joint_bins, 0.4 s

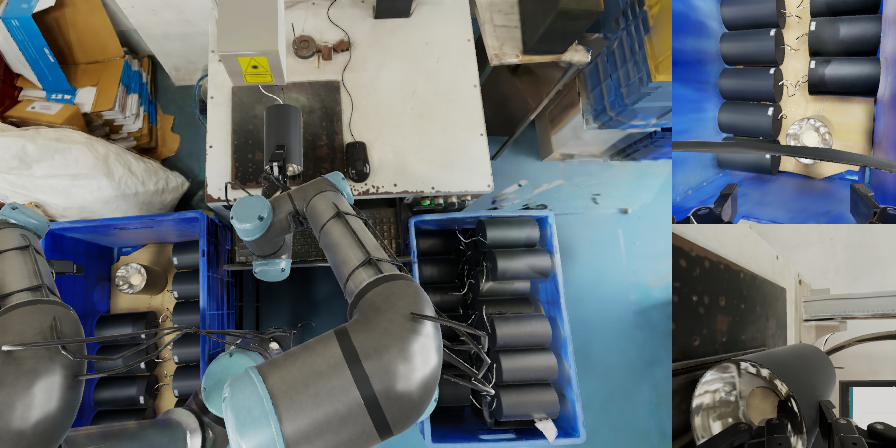R joints 117 -74 120 -25 112 -81, 504 124 113, 94 4 -34, 34 2 94, 27. L joints 147 -72 108 -115 -100 48, 203 624 68, 5 -26 -96, -16 95 -26, 87. Camera 148 -22 1004, 21 1 -98, 4 -100 0

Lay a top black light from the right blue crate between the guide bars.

128 135 130 119 128 128 0 128 128 128 128 128 128 255
